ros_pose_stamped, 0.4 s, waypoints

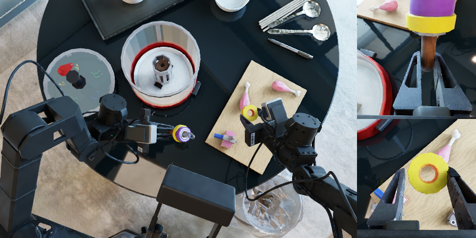R 447 -112 108, 50 57 -65, 65 -74 -16, 45. L 332 76 100, 34 -85 -39, -94 -28 -21, 15. Camera 239 19 960, 15 6 -99, 34 -94 0
right_pose: {position: {x: 0.4473, y: -0.1124, z: 0.1082}, orientation: {x: -0.860, y: -0.287, z: -0.363, w: 0.213}}
right_gripper: {position: 0.0449}
left_pose: {position: {x: 0.3315, y: 0.0760, z: 0.0996}, orientation: {x: 0.634, y: -0.544, z: 0.488, w: 0.254}}
left_gripper: {position: 0.0148}

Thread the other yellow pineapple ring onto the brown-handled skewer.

right_pose: {position: {x: 0.3960, y: -0.0885, z: 0.1382}, orientation: {x: -0.829, y: -0.292, z: -0.384, w: 0.283}}
right_gripper: {position: 0.0399}
left_pose: {position: {x: 0.3328, y: 0.0762, z: 0.1026}, orientation: {x: 0.631, y: -0.544, z: 0.492, w: 0.250}}
left_gripper: {position: 0.0000}
